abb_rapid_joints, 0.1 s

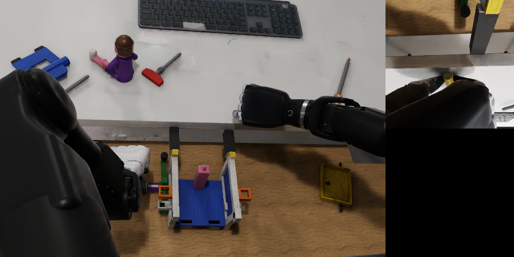R joints -62 -27 82 37 -67 -10 -14, 561 -41 4, 50 0 -86, -1 100 0, 12, tips -22 95 165, -22 132 173, -27 102 120, -46 104 116, -64 103 111. L joints -76 29 -137 -1 -66 22 61, 428 170 -63, 7 -30 -95, 100 7 5, 20, tips -5 94 164, -5 136 174, 7 99 121, 26 105 118, 44 109 116. Camera 8 192 713, 57 -13 -81, -2 -99 14
T_ROB_R: MoveAbsJ [-62.1,-27.1,81.6,37.1,-67.3,-10.4,-13.6], vmax, fine, tool0;
T_ROB_R: g_MoveTo 11.7;
T_ROB_R: Set_thumb [-21.5,95.3,165.2];
T_ROB_R: Set_index [-22.3,131.7,172.6];
T_ROB_R: Set_middle [-27.0,101.9,120.4];
T_ROB_R: Set_ring [-45.6,104.1,115.9];
T_ROB_R: Set_little [-63.9,102.5,111.1];
T_ROB_L: MoveAbsJ [-75.8,28.7,-137.0,-1.1,-66.4,21.6,61.2], vmax, fine, tool0;
T_ROB_L: g_MoveTo 20.2;
T_ROB_L: Set_thumb [-5.4,93.5,163.6];
T_ROB_L: Set_index [-4.5,136.3,174.1];
T_ROB_L: Set_middle [6.6,99.2,121.5];
T_ROB_L: Set_ring [25.7,105.5,118.1];
T_ROB_L: Set_little [44.3,108.6,115.6];

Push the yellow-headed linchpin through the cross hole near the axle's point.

T_ROB_R: MoveAbsJ [-62.1,-27.0,81.6,37.2,-67.1,-10.4,-13.8], vmax, fine, tool0;
T_ROB_R: g_MoveTo 0.0;
T_ROB_L: MoveAbsJ [-76.2,28.7,-136.9,-1.1,-66.5,21.7,60.7], vmax, fine, tool0;
T_ROB_L: g_MoveTo 25.7;
T_ROB_L: Set_thumb [-5.3,94.3,163.3];
T_ROB_L: Set_little [44.3,108.6,115.7];
